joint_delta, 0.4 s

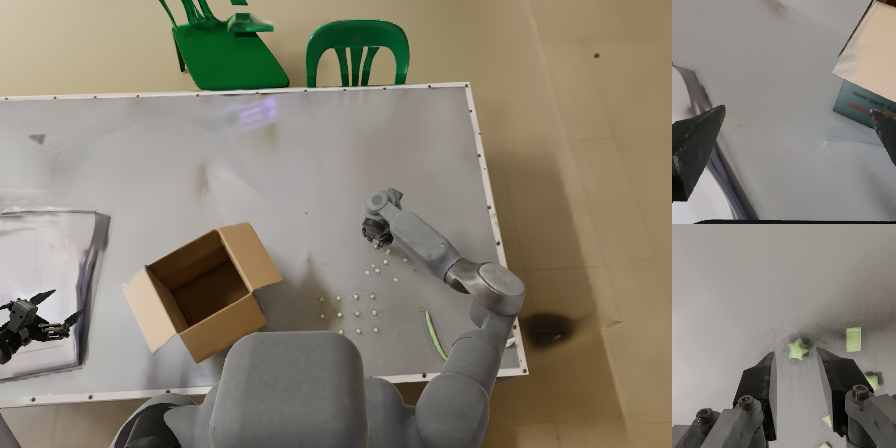R joints -5 60 -50 65 142 -21 66, 548 -179 29, 8 -3 -100, -46 -89 -1, 28. L joints 102 -45 -87 -86 -24 10 74, 305 582 274, 71 -38 -59, -49 -87 -3, 88. Camera -1 -36 1453, 39 -1 -92, 0 -100 1

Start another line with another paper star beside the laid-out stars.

R492510493477489492481492
